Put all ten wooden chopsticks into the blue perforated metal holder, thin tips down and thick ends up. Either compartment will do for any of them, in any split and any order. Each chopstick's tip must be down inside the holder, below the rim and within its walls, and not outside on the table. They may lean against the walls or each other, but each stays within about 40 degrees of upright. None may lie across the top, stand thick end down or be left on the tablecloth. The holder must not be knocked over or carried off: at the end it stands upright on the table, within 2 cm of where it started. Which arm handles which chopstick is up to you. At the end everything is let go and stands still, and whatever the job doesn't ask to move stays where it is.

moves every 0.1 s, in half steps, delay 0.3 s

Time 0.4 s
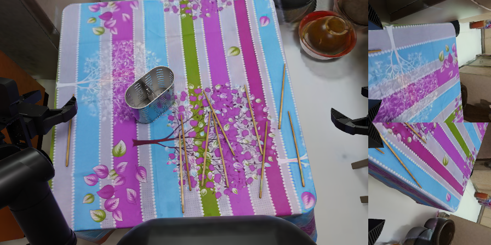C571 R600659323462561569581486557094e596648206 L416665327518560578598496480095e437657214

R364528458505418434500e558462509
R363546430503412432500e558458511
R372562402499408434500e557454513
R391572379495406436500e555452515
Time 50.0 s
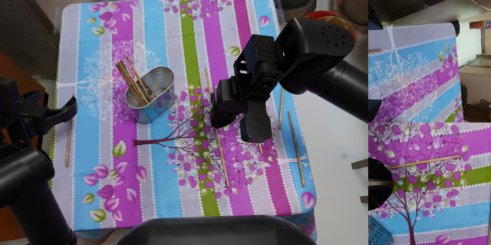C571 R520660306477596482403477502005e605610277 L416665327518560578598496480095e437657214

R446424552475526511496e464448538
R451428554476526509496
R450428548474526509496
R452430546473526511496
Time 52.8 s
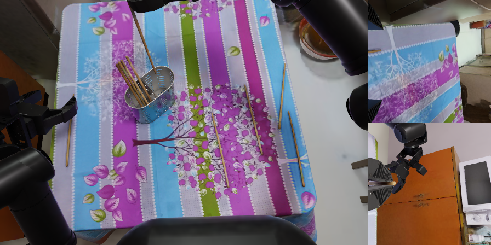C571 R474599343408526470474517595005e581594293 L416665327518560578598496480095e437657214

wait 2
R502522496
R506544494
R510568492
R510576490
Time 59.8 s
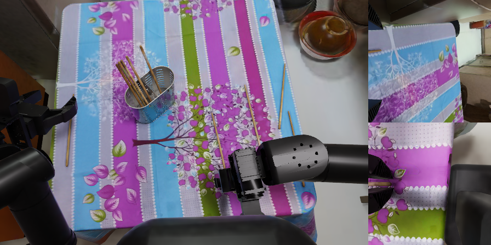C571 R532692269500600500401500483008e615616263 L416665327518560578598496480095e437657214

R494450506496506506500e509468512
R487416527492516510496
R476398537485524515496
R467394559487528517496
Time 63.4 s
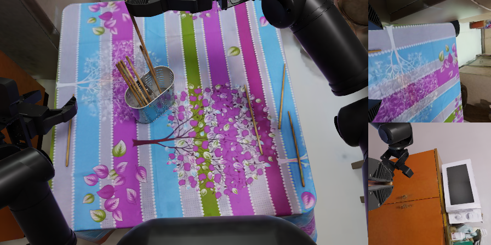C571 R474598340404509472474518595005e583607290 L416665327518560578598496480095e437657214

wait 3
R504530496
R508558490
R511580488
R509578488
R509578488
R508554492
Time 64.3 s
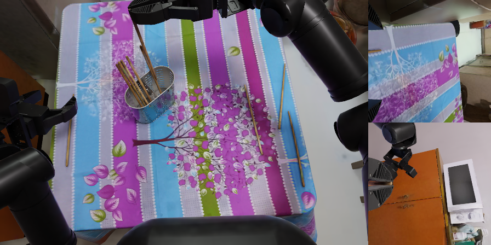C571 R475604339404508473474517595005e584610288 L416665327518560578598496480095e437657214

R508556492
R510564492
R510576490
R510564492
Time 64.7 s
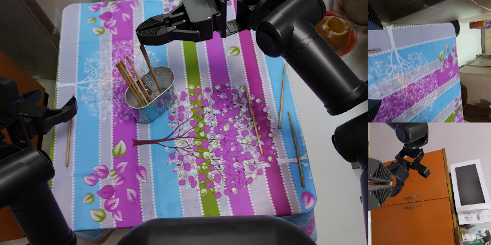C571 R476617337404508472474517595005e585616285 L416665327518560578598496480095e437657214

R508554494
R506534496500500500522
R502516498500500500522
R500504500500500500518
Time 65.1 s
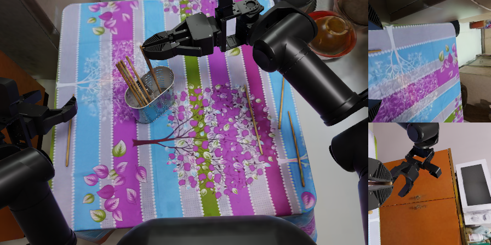C571 R478628336404508472474517595005e586621282 L416665327518560578598496480095e437657214

R500504500500500500507
R537478512
R575454521
R601436523512500493500
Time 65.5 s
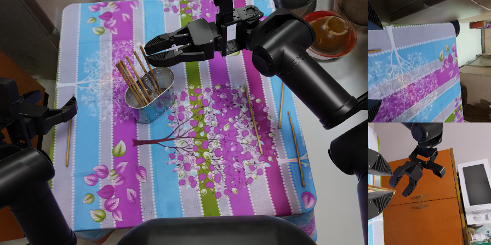C571 R478631335404508473474517595024e587622281 L416665327518560578598496480095e437657214

R598436507521498487500
R596434494529496483500
R597438486533496479500
R556460491521498487500
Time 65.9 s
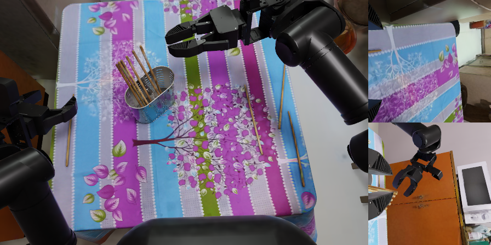C571 R493623338405512472474514596024e595617280 L416665327518560578598496480095e437657214

R516484497508498496500
R498502496
hold
hold
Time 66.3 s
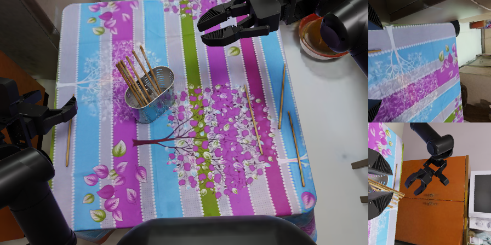C571 R508613337407526474473501596024e606608277 L416665327518560578598496480095e437657214

hold
R500506500502500498500e502500500
R502518496508500494500e504500496
R506534492517498489500e508500492
R513552487525494483500e513502489
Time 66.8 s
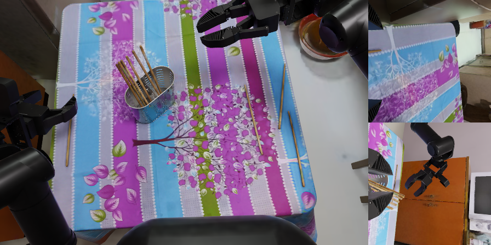C571 R508614336407527473472501596024e606608277 L416665327518560578598496480095e437657214

R517568479531490477500e515502487
R521580471535484474500e519502483
R526588463539480470500e521502481
R532598457544474468500e525502477
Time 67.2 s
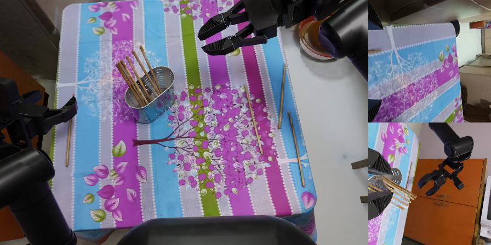C571 R509622335411539476470489595024e608608276 L416665327518560578598496480095e437657214

R540602448544468466500e527500475
R547606440544464464500e527500473
R553606432542458464500e527500471
R561606429540454464500e527498471
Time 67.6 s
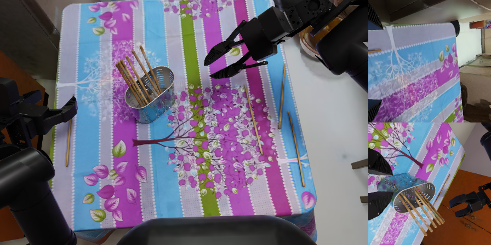C571 R516641328427565479451470582024e612608272 L416665327518560578598496480095e437657214

R569602427536452464500e527496471
R574594425532450463500e525496471
R575586427528448465500e523496473
R575576431524450467500e521494473
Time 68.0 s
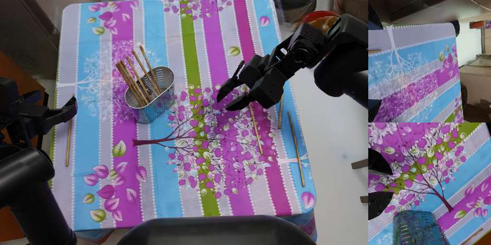C571 R528662316453587485421466552024e617608267 L416665327518560578598496480095e437657214

R575566437519454469500e521494475
R571556443517458473500e519494477
R564546453513464477500e515494479
R552534462509470482500e513496485
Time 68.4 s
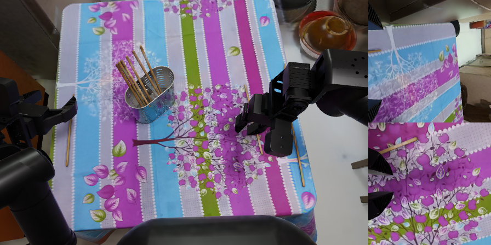C571 R544679303481598493403482514024e622607262 L416665327518560578598496480095e437657214

R537522472505478486500e509496488
R523512483502488492500e504498494
R508504492500494496500e502498496
R502500496
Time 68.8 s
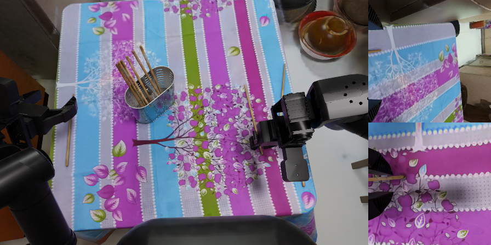C571 R556688295497600499401497489024e624606258 L416665327518560578598496480095e437657214

hold
hold
hold
R498510494500500502493
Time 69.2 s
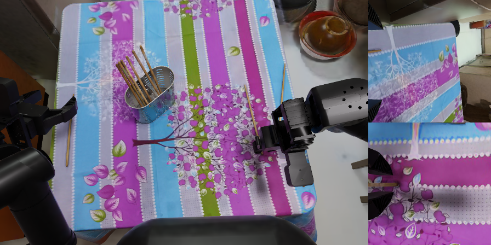C571 R558689294500600500401500485024e625606257 L416665327518560578598496480095e437657214

R498520492500498502493
R500520492500500500494
R500514496
R498508498500500500481
R500504498500500500481
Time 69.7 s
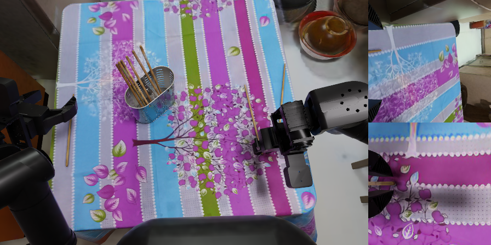C571 R558691293500600500401500484019e625606257 L416665327518560578598496480095e437657214

R500502500500500500488
hold
R498486500494506504500
R496472500488510507500
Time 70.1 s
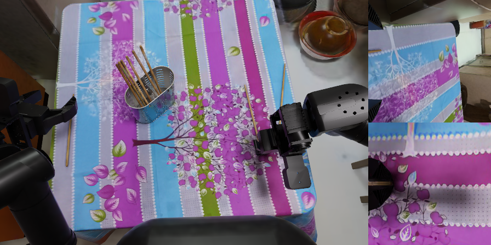C571 R558692293500600500401500484005e625607257 L416665327518560578598496480095e437657214

R496458510484518509496
R493452516479524511496
R485446523477526513496
R479442525477526513496
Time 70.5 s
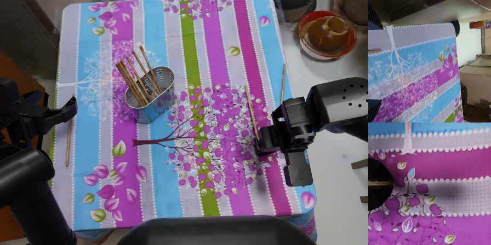C571 R556689292496600493401495489005e625606258 L416665327518560578598496480095e437657214

R471438531477526515496
R466436532477524515496
R458434536477524513496
R454432540475524513496
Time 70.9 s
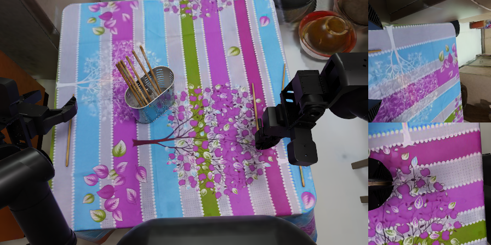C571 R552677295484596477401485509005e624604260 L416665327518560578598496480095e437657214

R448428544475524515496
R446426546477526513496
R440424547477524513496
R436422549475524515496e468480543
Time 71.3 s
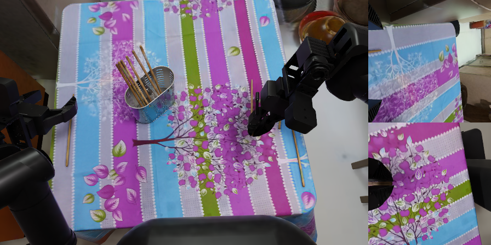C571 R543664301469588464407479529005e619604266 L416665327518560578598496480095e437657214

R432422551475524515496e466476544
R435424553475524513496
R432424551475522513496
R429424553475524513496
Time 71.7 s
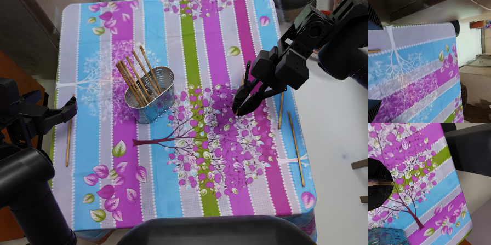C571 R530648310453576455416477549005e613603274 L416665327518560578598496480095e437657214

R427422553475524513496
R427424553475522515496
R427426553475522515496
R427428553475524515496e457474530
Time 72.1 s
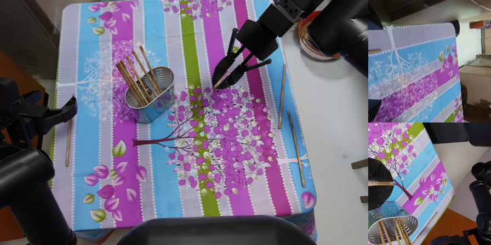C571 R516633319439562451427481566005e605601281 L416665327518560578598496480095e437657214

R428428551475524515496e459474526
R432436547475524511496
R434440543473522513496
R438440541473522515496
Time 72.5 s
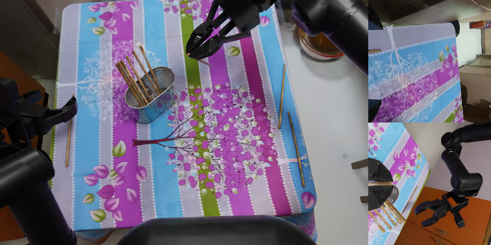C571 R501618330425546452441487580005e595598288 L416665327518560578598496480095e437657214

R442446535473524515496
R446450532475524515496
R455458524475522515496
R459464516473520515496
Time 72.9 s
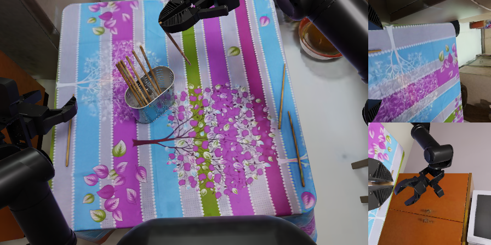C571 R487606338414529458456499590005e588596291 L416665327518560578598496480095e437657214

R472476509477516513496
R480484501484512509496
R490494500492506504496
hold
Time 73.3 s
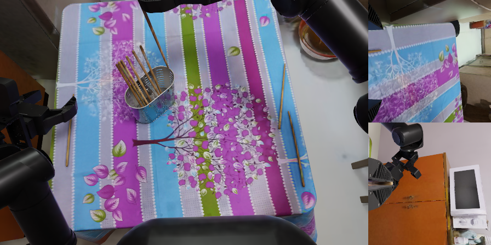C571 R478598343406513469471513595005e585597292 L416665327518560578598496480095e437657214

hold
hold
hold
hold
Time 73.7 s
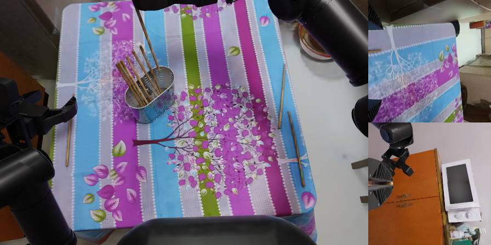C571 R476597343404509472474517595005e586599291 L416665327518560578598496480095e437657214

hold
R504522496
R506544492
R508566490
R509574488
R506562490
R506562490
R509566488
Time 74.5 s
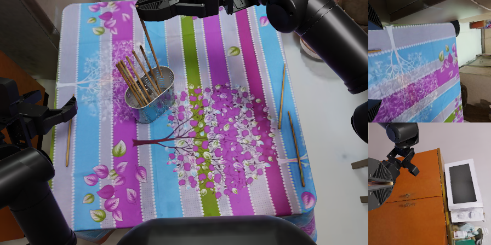C571 R478605342404509473474516595005e587603290 L416665327518560578598496480095e437657214

R508564490
R508564492
R508568492
R506554492
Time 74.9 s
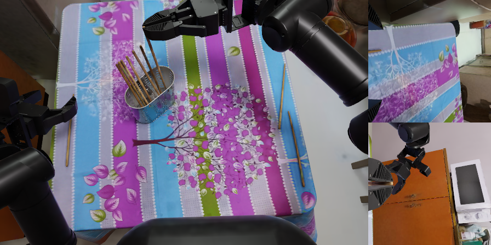C571 R479617340404509472474516595005e588609287 L416665327518560578598496480095e437657214

R502538492
R502530494
R500526496498500500522
R498512496498500500522
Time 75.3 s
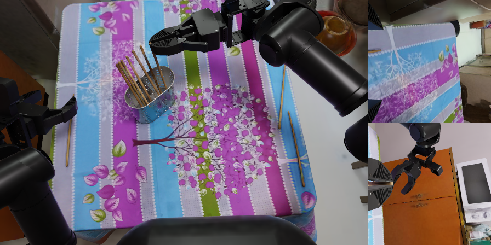C571 R481628339404509473474517595005e588613285 L416665327518560578598496480095e437657214

R496502498500500502518
R498502498500500502507
R536478510
R575452521
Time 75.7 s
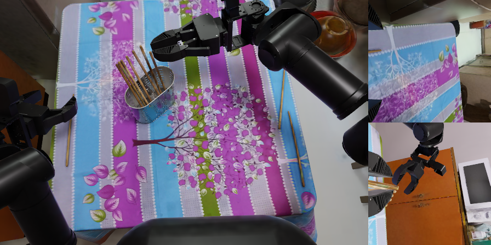C571 R481631338404509473474517595021e589615284 L416665327518560578598496480095e437657214

R599436527510500492500
R598436513519498485500
R556458505514498491500
R518484501506500498500
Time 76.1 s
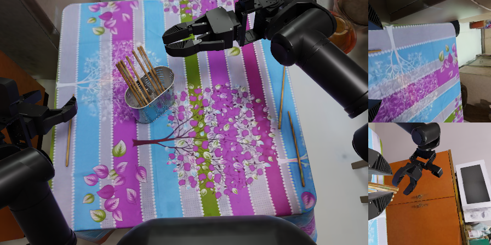C571 R491626341404510472474517595024e593612284 L416665327518560578598496480095e437657214

R496502494
R496502496
hold
hold
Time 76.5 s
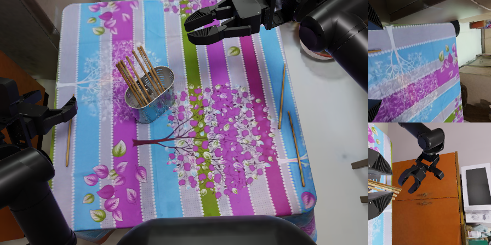C571 R501619342405516473474511596024e600606282 L416665327518560578598496480095e437657214

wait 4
R502504500500500498500e500498500
R508516498506500494500e504498498
R514530497515498489500e510498494
R520542493521496483500e514498493
R527554489525494479500e519498489
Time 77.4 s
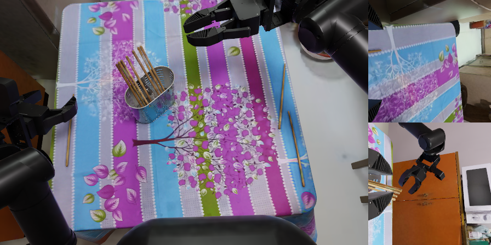C571 R501620341405518473474511596024e601606282 L416665327518560578598496480095e437657214

R537566486531492475500e525498485
R545576482535490472500e529498481
R551580478537486470500e531496477
R559584473540482468500e531496477
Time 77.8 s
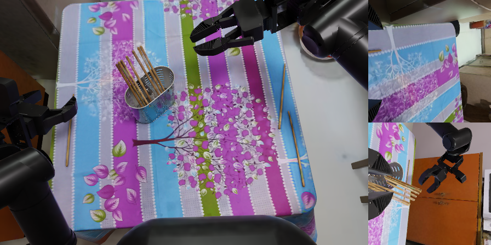C571 R506630340410535474472498596024e604605280 L416665327518560578598496480095e437657214

R567588469540478466500e533494474
R574590465540476464500e533494474
R580588464538472462500e533492472
R584586458536468462500e531492471
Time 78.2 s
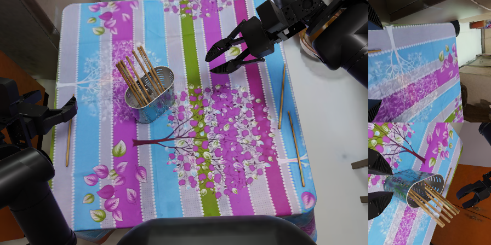C571 R517647336424561479459479589024e610604276 L416665327518560578598496480095e437657214

R588582456532464461500e531490471
R592576454530464461500e529490469
R594570454526464463500e529490469
R592562454522464465500e527490469
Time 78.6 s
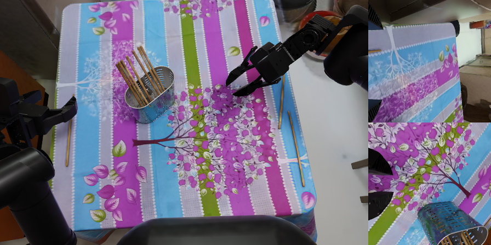C571 R535666329448584486434471570024e617603270 L416665327518560578598496480095e437657214

R590556458518464467500e523490473
R584546460515466471500e521490475
R576538465511472474500e519490475
R565530469509476476500e515492479
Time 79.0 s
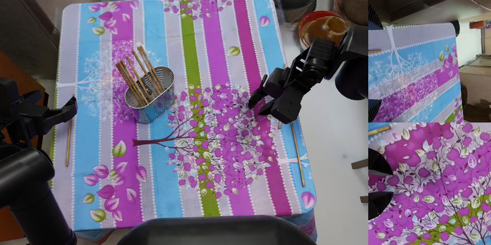C571 R555680320476597493412481544024e622601264 L416665327518560578598496480095e437657214

R553522476507480480500e513492485
R539514482505484486500e509494488
R522508491502492492500e504496492
R508502496e502498496
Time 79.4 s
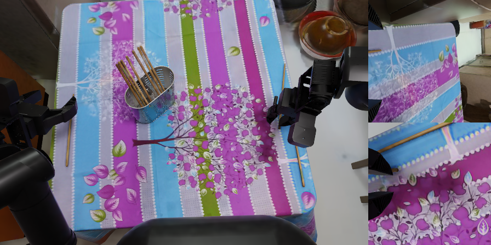C571 R570687314495600499403496525024e626599260 L416665327518560578598496480095e437657214

hold
hold
hold
hold
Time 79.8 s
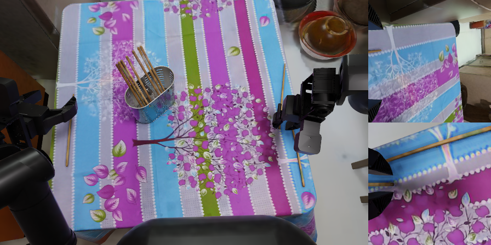C571 R574689312500600500402500519024e627598258 L416665327518560578598496480095e437657214

R500508504500500500493
R498518506500498500493
R496520504500498500494
R496516500
R498508500500500502481
R498504500500500502482
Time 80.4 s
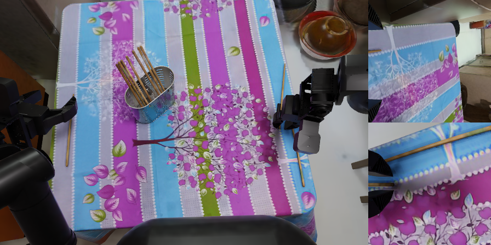C571 R574691313500600500402500519019e626599259 L416665327518560578598496480095e437657214

R500502500500500500488
hold
R494480502496506504500
R486458505492510508500
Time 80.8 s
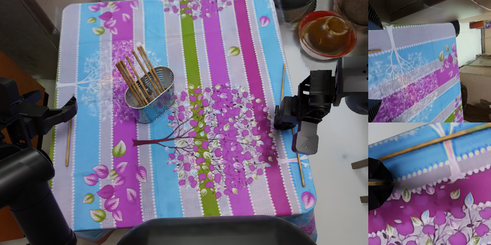C571 R573692313500600500402500519005e626599259 L416665327518560578598496480095e437657214

R469432519485518515496
R453420526481522519496
R438416533481524521496
R432416533479524521496
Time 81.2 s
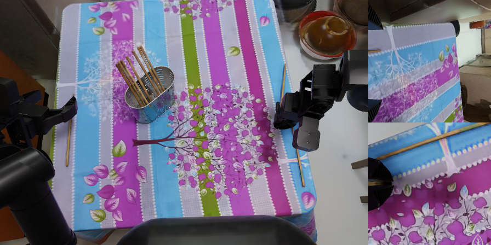C571 R571687312495600494403497524005e625599260 L416665327518560578598496480095e437657214

R428416533479524521496
R424416535479524521496
R420416534479522521496
R416416534477522523496
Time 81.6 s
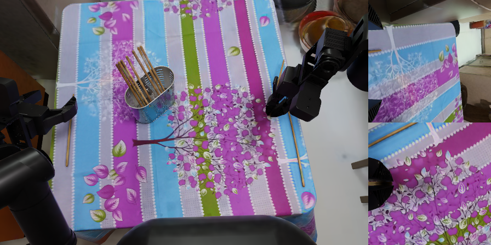C571 R559670317479596481410488542005e622598266 L416665327518560578598496480095e437657214

R414416532477522523496
R416418532477522521496
R414418532477522521496
R413420530477522521496e462482536
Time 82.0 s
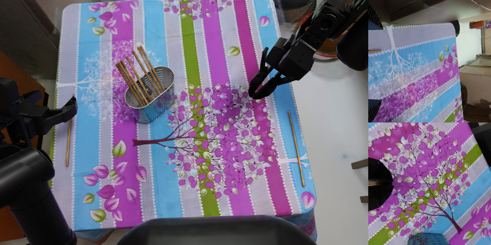C571 R542653323460586470420484558005e616597273 L416665327518560578598496480095e437657214

R413420528475520521496e462480534
R415424528475520521496
R415428526475520521496
R417426524475520521496
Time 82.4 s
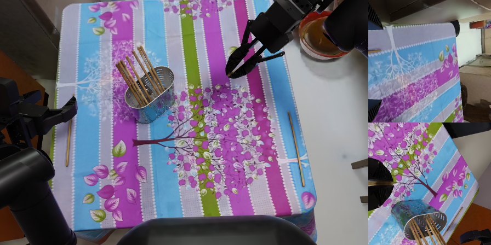C571 R525637328442573463434484573005e608596280 L416665327518560578598496480095e437657214

R415426522475520523496
R415428522475520523496
R417434520475518523496
R419434518475518523496
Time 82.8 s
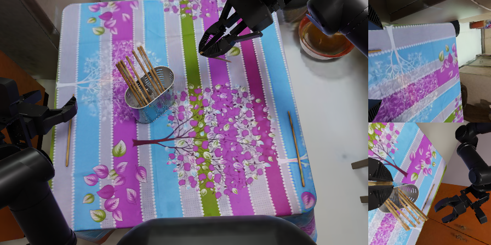C571 R508622333427555460447491584005e601594285 L416665327518560578598496480095e437657214

R423438516473518521496
R423440514473518521496
R423442510473518523496
R428446509473518523496
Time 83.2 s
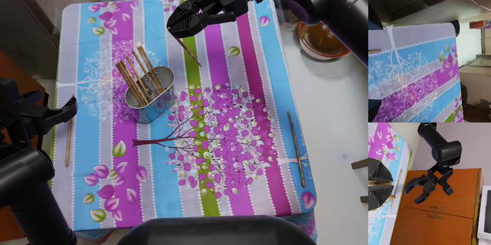C571 R491609337414535463461500592005e594595289 L416665327518560578598496480095e437657214

R442458505477514519496
R454466500483508515496
R476482499492504508496
R490494498
